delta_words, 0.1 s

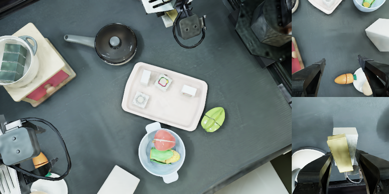R 58 642 356, -4 99 13, -93 1 -36, 35. L -207 544 -8, 49 84 22, 40 0 -91, 59. Camera 723, 0 98 17, 100 0 0

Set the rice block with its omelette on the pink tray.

R right 1 up 3 near 41 ccw 7 close 10 L right 0 tipaway 0
